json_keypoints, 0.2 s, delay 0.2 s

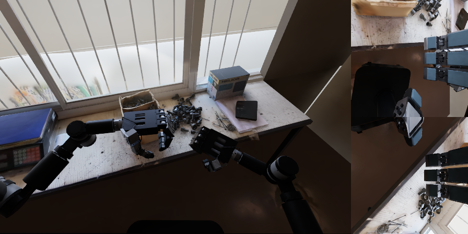R 474 -128 88, 28 -5 -96, -91 -34 -25, 37, tips -111 -64 131, -105 -107 131, -81 -126 132, -59 -146 125. L 410 73 223, -19 -6 -98, 71 -69 -9, 36, tips -112 67 130, -103 106 130, -80 126 130, -57 145 123. Base. Camera 40 1 779, 71 0 -71, 0 -100 0
{"right": {"points": [440.1, -122.0, 203.1, 499.6, -118.2, 95.1, 447.5, -137.9, 81.0], "thumb": [-111.2, -64.4, 131.5], "index": [-105.3, -107.4, 131.0], "middle": [-81.0, -125.8, 131.7], "ring": [-58.8, -145.8, 125.1]}, "left": {"points": [432.8, 80.6, 340.7, 429.7, 53.8, 220.5, 390.1, 92.4, 225.8], "thumb": [-111.9, 66.6, 130.0], "index": [-103.4, 106.4, 130.1], "middle": [-80.4, 126.2, 130.1], "ring": [-57.2, 144.6, 123.1]}, "base": [0.0, 0.0, 0.000]}

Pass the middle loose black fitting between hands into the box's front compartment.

{"right": {"points": [440.1, -122.0, 203.2, 499.2, -118.3, 95.1, 447.9, -137.8, 81.2], "thumb": [-111.3, -64.2, 131.6], "index": [-105.9, -108.1, 131.1], "middle": [-80.9, -125.7, 131.7], "ring": [-58.7, -145.7, 125.0]}, "left": {"points": [432.6, 80.5, 340.7, 429.2, 54.1, 220.5, 390.3, 92.1, 225.7], "thumb": [-111.2, 66.9, 129.9], "index": [-103.4, 106.3, 130.1], "middle": [-80.3, 126.1, 130.1], "ring": [-57.2, 144.7, 123.1]}, "base": [16.9, 10.7, -0.015]}
